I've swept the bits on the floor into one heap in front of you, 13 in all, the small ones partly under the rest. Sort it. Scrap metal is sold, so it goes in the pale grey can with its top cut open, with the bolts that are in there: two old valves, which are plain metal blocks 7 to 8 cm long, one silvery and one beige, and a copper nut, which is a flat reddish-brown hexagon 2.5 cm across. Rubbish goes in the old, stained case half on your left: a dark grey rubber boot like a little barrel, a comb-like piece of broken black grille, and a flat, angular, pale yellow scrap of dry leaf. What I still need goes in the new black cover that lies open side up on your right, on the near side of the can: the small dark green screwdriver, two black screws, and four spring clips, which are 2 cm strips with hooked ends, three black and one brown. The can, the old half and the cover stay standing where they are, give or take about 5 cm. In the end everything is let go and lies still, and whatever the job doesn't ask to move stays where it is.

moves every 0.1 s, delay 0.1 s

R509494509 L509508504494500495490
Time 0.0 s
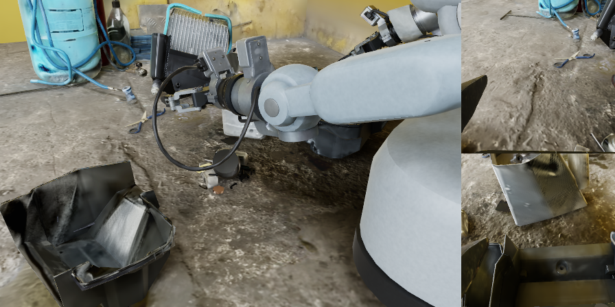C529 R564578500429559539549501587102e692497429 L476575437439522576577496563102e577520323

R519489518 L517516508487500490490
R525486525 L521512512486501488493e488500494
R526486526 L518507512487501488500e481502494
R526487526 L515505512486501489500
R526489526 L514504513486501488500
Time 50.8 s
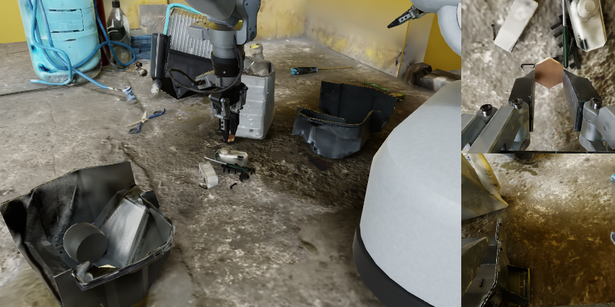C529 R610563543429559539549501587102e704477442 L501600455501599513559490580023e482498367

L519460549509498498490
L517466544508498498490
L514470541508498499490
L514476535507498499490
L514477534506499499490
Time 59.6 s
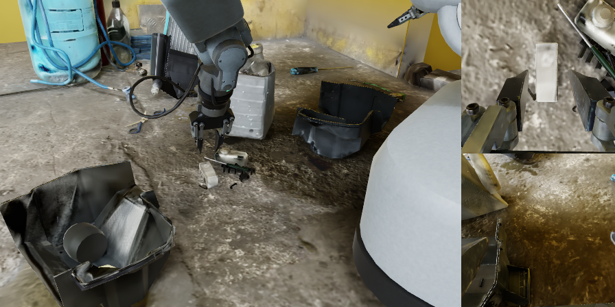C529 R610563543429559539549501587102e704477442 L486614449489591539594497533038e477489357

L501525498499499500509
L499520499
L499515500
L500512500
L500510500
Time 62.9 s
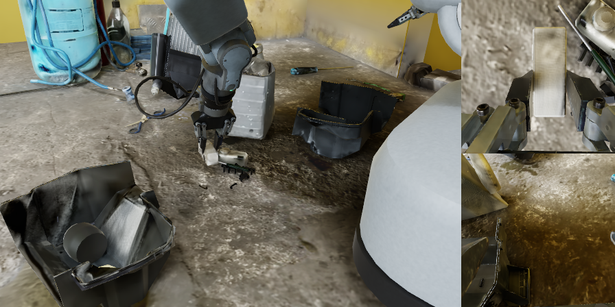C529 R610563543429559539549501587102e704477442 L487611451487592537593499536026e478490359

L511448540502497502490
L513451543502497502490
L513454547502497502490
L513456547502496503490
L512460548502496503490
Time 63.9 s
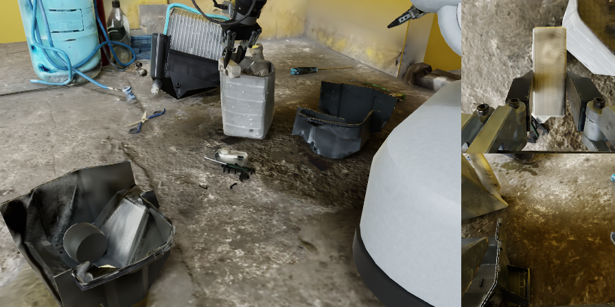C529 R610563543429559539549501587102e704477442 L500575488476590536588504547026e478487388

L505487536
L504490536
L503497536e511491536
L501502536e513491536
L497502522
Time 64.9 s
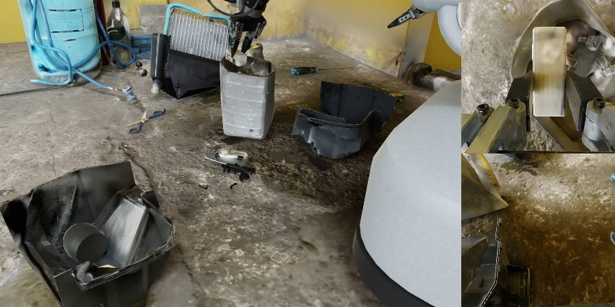C529 R610563543429559539549501587102e704477442 L504577514475590537587504549026e488486412

L498511501e502497507
L497510502
L497507502
L498507501
L500508501
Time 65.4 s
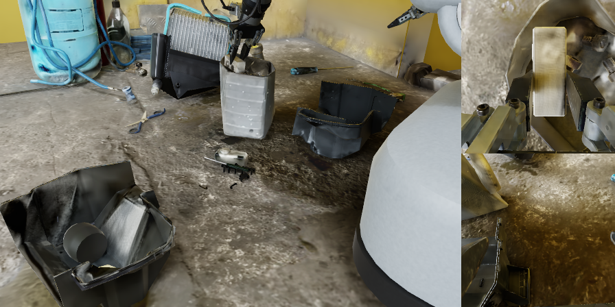C529 R610563543429559539549501587102e704477442 L503581515475590536587505549026e489486413

L499508501
L499507501
L499504501
hold
hold
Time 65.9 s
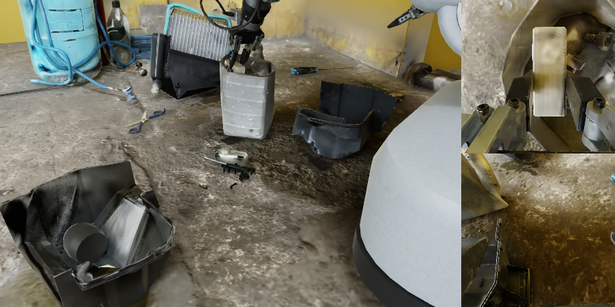C529 R610563543429559539549501587102e704477442 L503584515475590536587505549026e490487414

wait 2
L500500500500499501515
L500500500500499501515
L501500500500500500514
L499501499500500500505
hold
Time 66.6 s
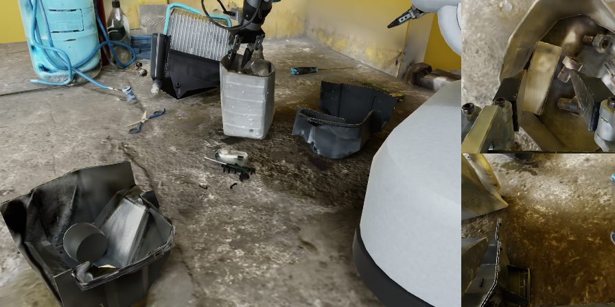C529 R610563543429559539549501587102e704477442 L503584516474589537587505549039e490487414

hold
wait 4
L502486498
L503472496
L507465487
L510467476501500499500
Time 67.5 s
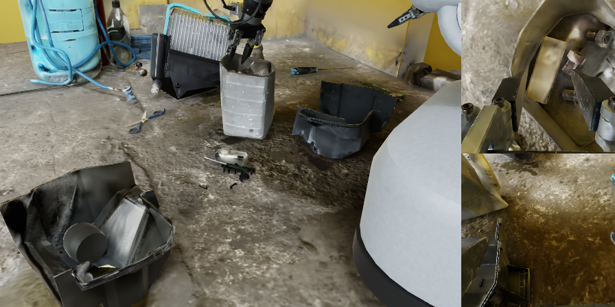C529 R610563543429559539549501587102e704477442 L503577512473589536586506550040e487486411

L510485468501496498500
L508497469501492498500
L506511467501489498500
L504516469501488498500
L502520470501486498500
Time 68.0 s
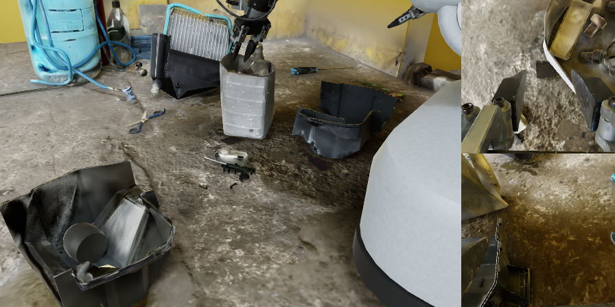C529 R610563543429559539549501587102e704477442 L505577495469590532577504563040e483488401

L501521472501485498500
L500523473500484497500
L499524475501483497500
L497525476501483497500
L497527475500483498500
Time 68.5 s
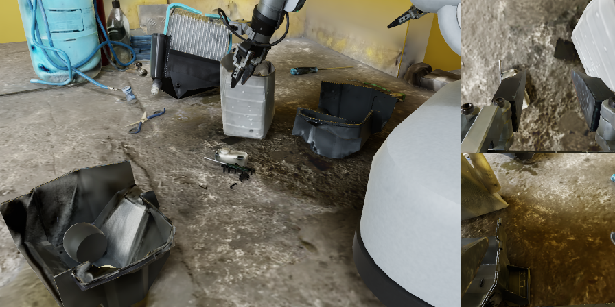C529 R610563543429559539549501587102e704477442 L505589482465591524556500583040e485496394

L496527476501484498500
L497528477501485498500e505510492
L497517486500491499500e500502498
L497515489500494499500
L497516490501493499500
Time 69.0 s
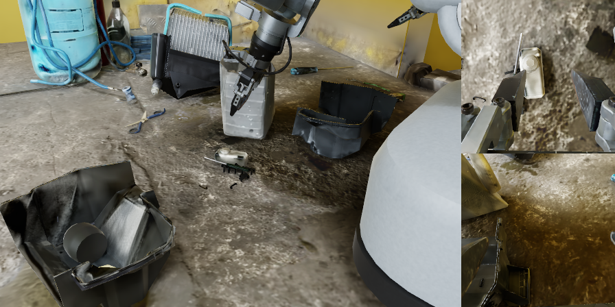C529 R610563543429559539549501587102e704477442 L504599474463591517538498593040e487501390

L497519487500492499500
L498511493500496500500
L498508497500498500500
L498509498e499498502
L499510496500498499500e499498502
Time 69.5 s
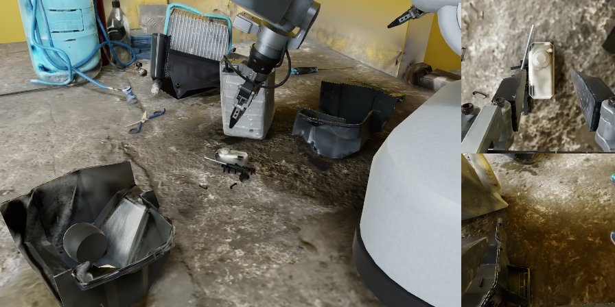C529 R610563543429559539549501587102e704477442 L503606469462592514530498595040e489504388

L498507497
L498505500
L498507499501499500500
L499508497
L499507496
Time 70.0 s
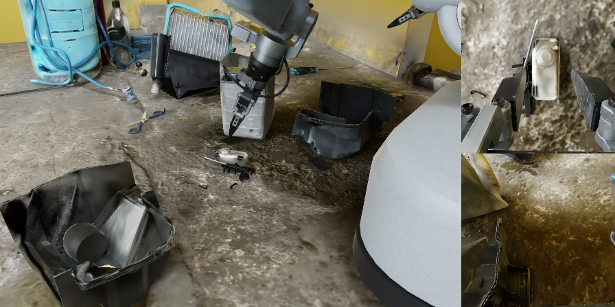C529 R610563543429559539549501587102e704477442 L503610468463592514529497596040e489504388

L499504498
Le500498504
hold
L498499502
L499498503
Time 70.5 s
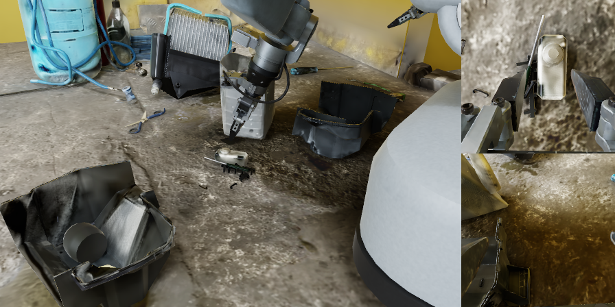C529 R610563543429559539549501587102e704477442 L503611466463592514529497596040e489504388

L499498503
L499498503
hold
hold
hold
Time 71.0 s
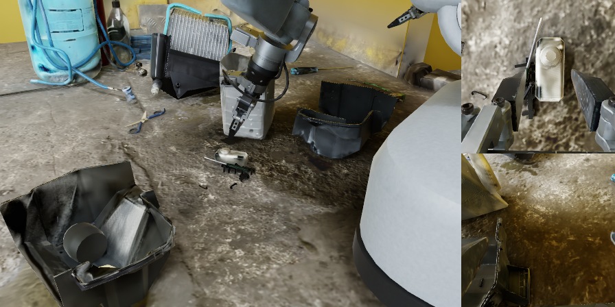C529 R610563543429559539549501587102e704477442 L502611467463592514529497596040e489504388

hold
L506509490500505501478
L512518480500511502478
L517524471499514501484
L517522473499514501495
L512516480500512501500
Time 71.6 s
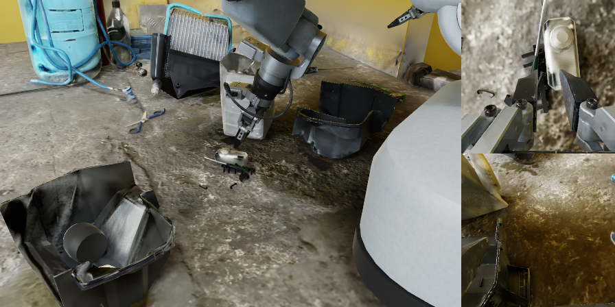C529 R610563543429559539549501587102e704477442 L506617460463590522544497590019e488504384

L509516486499507500500
L505515491499504500500
L503514495
L503513494499502500500e506508494
L503511495499502500500e505507494
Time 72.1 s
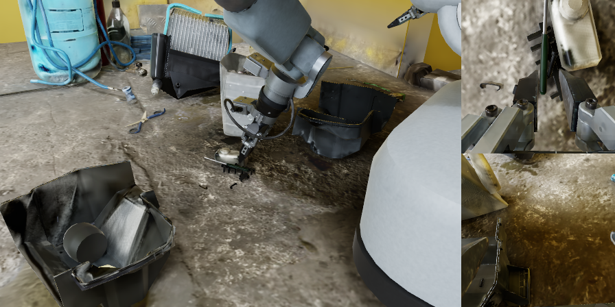C529 R610563543429559539549501587102e704477442 L508624456464590524552497586018e489506381

L503509495500502500500
L501508496
L501509495
L501509496
L501505498
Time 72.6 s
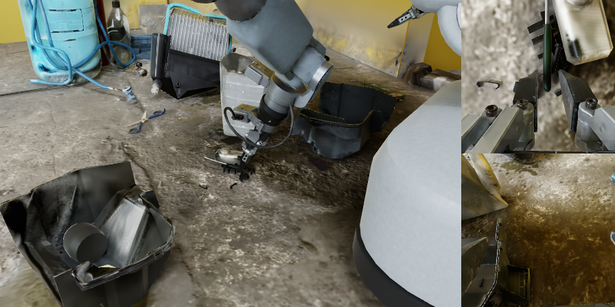C529 R610563543429559539549501587102e704477442 L508627456464590525553497585018e491508380

L502503498
L501502498
L502502498
L502501498
L502501498
L501501499
hold
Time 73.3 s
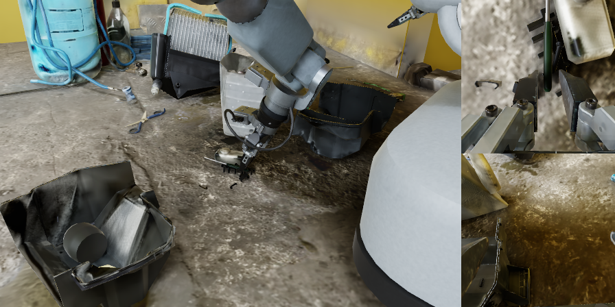C529 R610563543429559539549501587102e704477442 L509628455464590525553497585018e491508380

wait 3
L500500500500500500481
L500500500500500500481
L500500500500500500489
L500500500500500500494
L500500500500500500494
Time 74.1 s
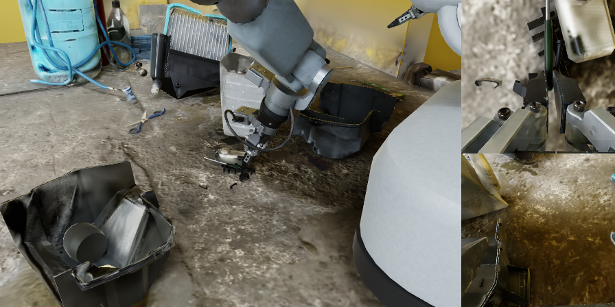C529 R610563543429559539549501587102e704477442 L509628455465590525553497585007e490507380

L500500500500500500494
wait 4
L500486500
L500472500
L502454504501503500494
L504444506501505500494
L509441509501512499494e481477485
L512443510501518499494e482476484
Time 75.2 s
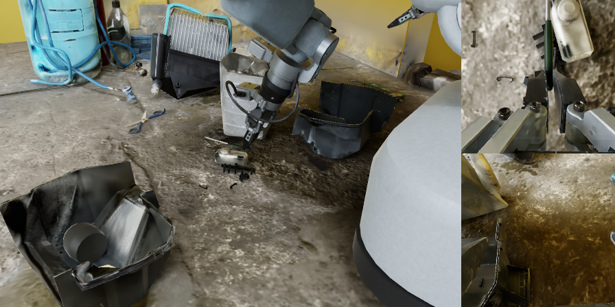C529 R610563543429559539549501587102e704477442 L510608455467590527560499580007e484500377

L513449510502520500494
L515453512502520500494
L518461511501520500494
L519465511501519501494
L522470512501520501494
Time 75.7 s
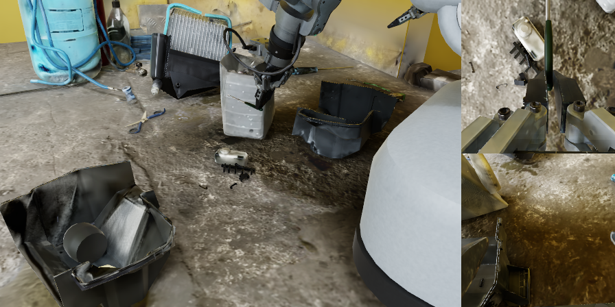C529 R610563543429559539549501587102e704477442 L517587459478590538584498554007e477489374

L524473513501520500494
L525478514501520500494e496491507
L527481516501520501494e498494510
L530487517501520500494
L530490518501520500494
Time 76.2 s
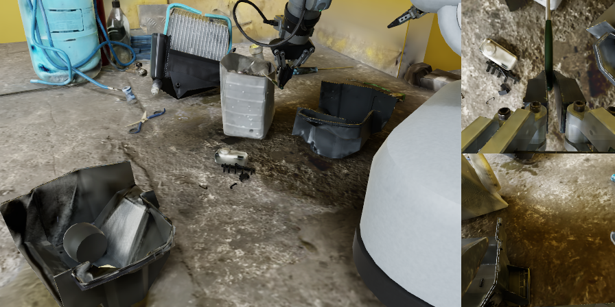C529 R610563543429559539549501587102e704477442 L530578466492590544598498520007e475484379

L528497516500520501494
L528501517500519501494
L527506517500519501494
L527510516500520501494
L524514516500519502494e506483539
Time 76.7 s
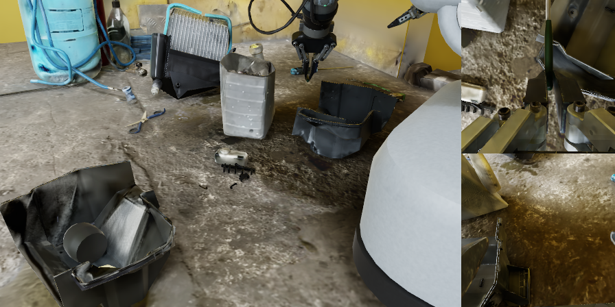C529 R610563543429559539549501587102e704477442 L545579474508589544599499484007e477481392

L523516516500518502494e508482542
L520519516501517502494
L519522515500516501494
L518525513499515501494e515498531
L517525514500513502494e517500530
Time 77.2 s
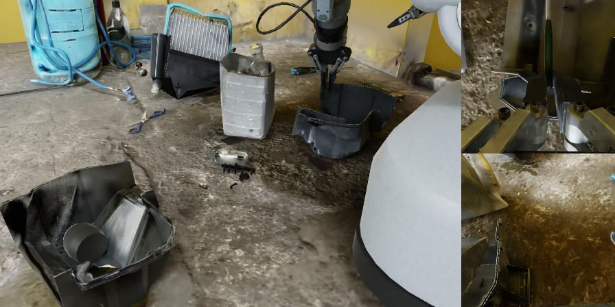C529 R610563543429559539549501587102e704477442 L558589481521589540589499454007e482478408

L514526515501511502494
L515528514500510501494
L514531511499506500494
L512531512500502500494
L511533510e519532501
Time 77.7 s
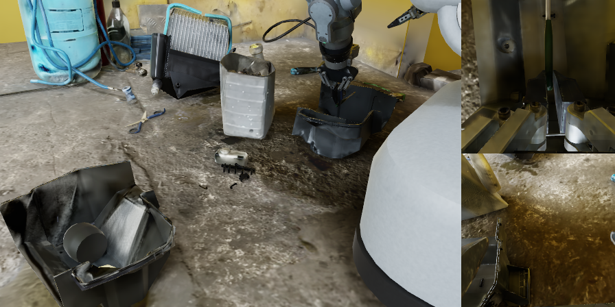C529 R610563543429559539549501587102e704477442 L566601487526589537581501442007e491482419

L511533510e520535497
L507521506
L505516507
L504518508
L506520506e513525492
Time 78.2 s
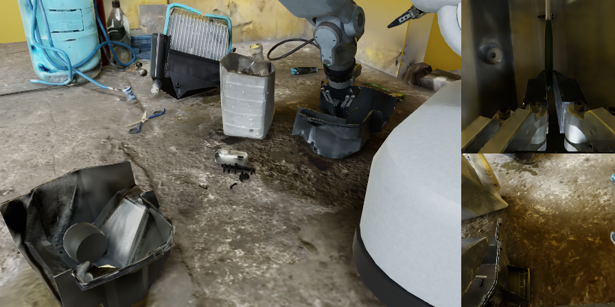C529 R610563543429559539549501587102e704477442 L570614491525589537581501441007e499494419

L503514502
L502510503
L500509504
L501509503
L501508503
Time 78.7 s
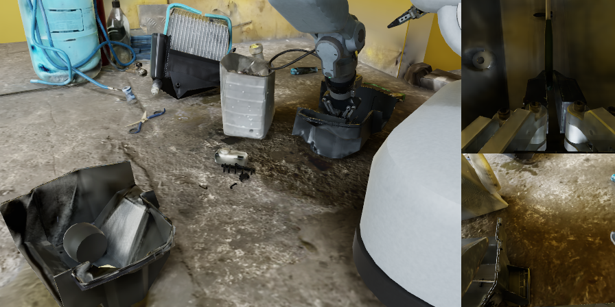C529 R610563543429559539549501587102e704477442 L571620492525589537581501441007e503501416

L501507503
L501507502
L501506502
L501505502
L501502502
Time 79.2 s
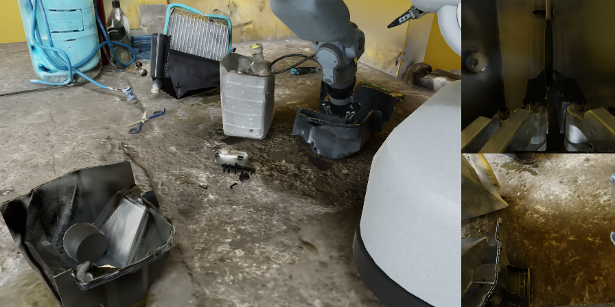C529 R610563543429559539549501587102e704477442 L572624493525589537581501442007e505505414

hold
hold
hold
hold
L499500501500500500524
L499500500500500500524
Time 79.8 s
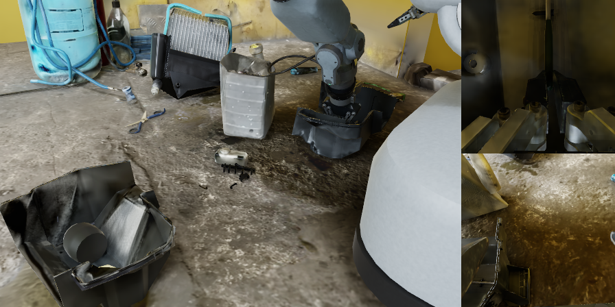C529 R610563543429559539549501587102e704477442 L572624493525589537581501442010e506506414

L500500500500500500520
L500500500500500500506
hold
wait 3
L500485500
L500471500
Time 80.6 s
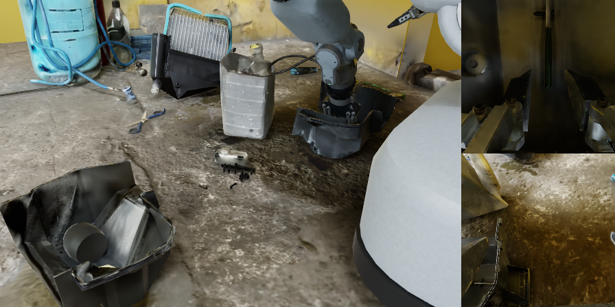C529 R610563543429559539549501587102e704477442 L572623493525590537581501442029e505506413

L496453501
L492443499
L478445495501493500500
L469451492501485499500
L469468489500481498500e478493472
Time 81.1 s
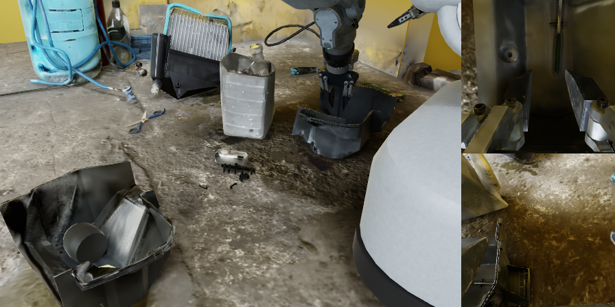C529 R610563543429559539549501587102e704477442 L562600490520590539587501452029e494499406

L475478491500481498500e485494480
L477486492501482499500
L475490492501481499500
L479494490500481498500e495501486
L480495491500481498500e494496493
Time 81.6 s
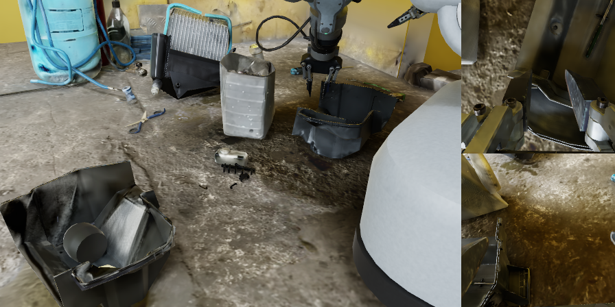C529 R610563543429559539549501587102e704477442 L550593485508590544599499485029e488500394

L476497492500481500500
L476499491499481500500
L480500492499480499500e500504492
L480500493500480499500e501504493
L479501492500481499500
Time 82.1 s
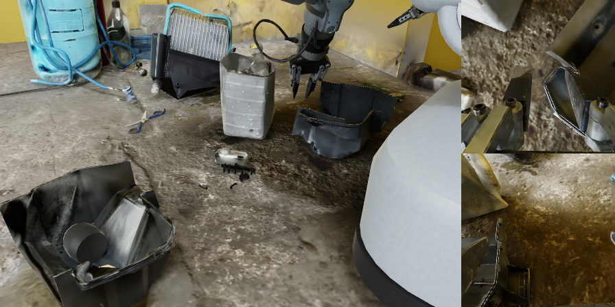C529 R610563543429559539549501587102e704477442 L539592481492590543598499520029e487501390

L479503491500481499500
L479503492500481499500
L480504492499480499500
L478505492499480499500
L478505493500480499500
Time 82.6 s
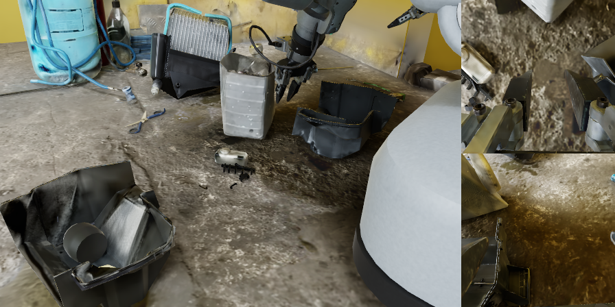C529 R610563543429559539549501587102e704477442 L529594477479590537585498552029e490505385

L478507492500480499500
L476508490499480499500
L475509490499480499500
L474510491499480499500
L474513490499480499500
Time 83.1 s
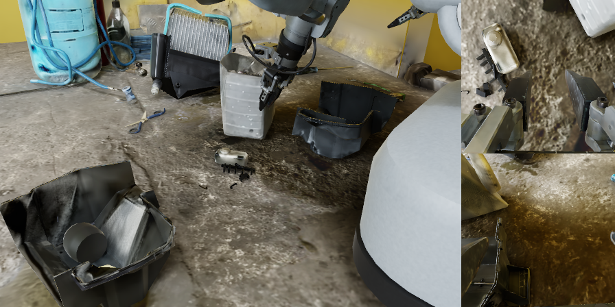C529 R610563543429559539549501587102e704477442 L519597473469591528562497578029e493510383

L473514490500479500500
L475516490500481500500
L478517491499485499500
L482514493499488499500
L487513496500492500500
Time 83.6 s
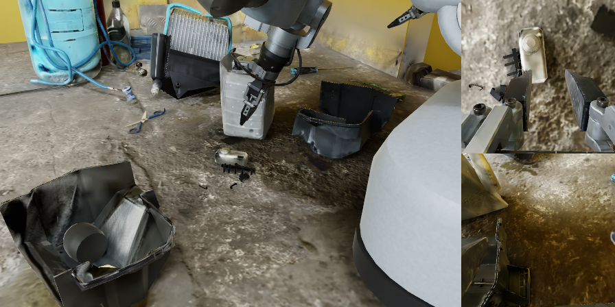C529 R610563543429559539549501587102e704477442 L507604469463591517537497593029e495512381

L493513497500496500500
L494512497500497500500e498497504
L494509498e496496505
L494506499500499500500
L495506499
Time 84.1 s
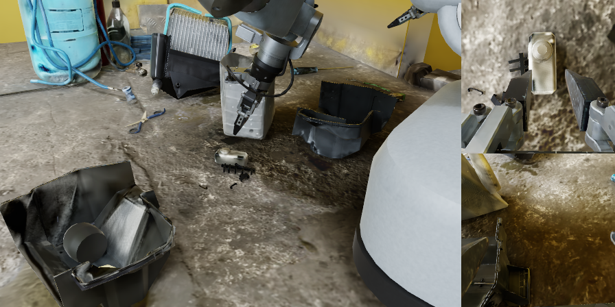C529 R610563543429559539549501587102e704477442 L505609469463592516532497595029e496513382

L495506499500498500500
L496505499
L499505499
L500504500
L500503500e498497505
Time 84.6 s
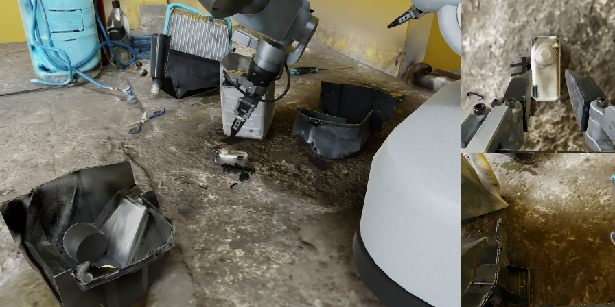C529 R610563543429559539549501587102e704477442 L503612468463592515531497595029e496513382

Le497496505
hold
hold
hold
hold
L499512501500500501528
